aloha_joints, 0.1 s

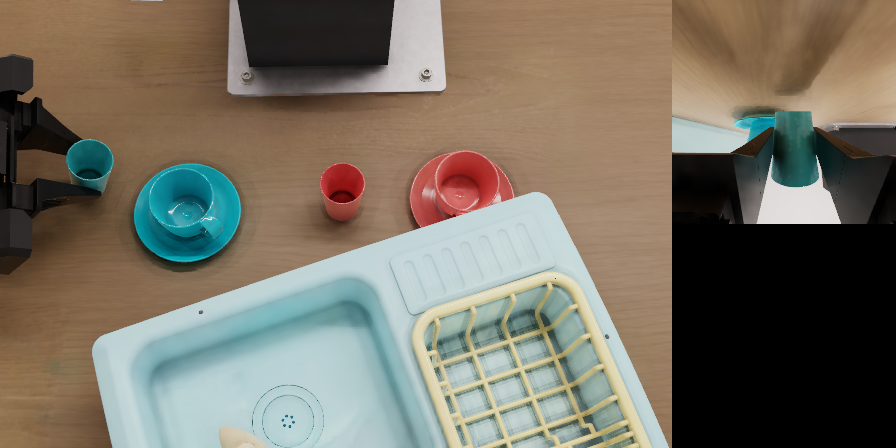R joints -58 161 107 -85 -20 19, 203 -212 42, -9 78 -61, -100 -9 3, 31. Camera 539 11 787, -36 1 -93, 2 100 0
[-1.011, 2.802, 1.866, -1.492, -0.347, 0.323, 0.36]

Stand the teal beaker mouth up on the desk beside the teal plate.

[-1.010, 2.812, 1.870, -1.484, -0.347, 0.315, 0.00]
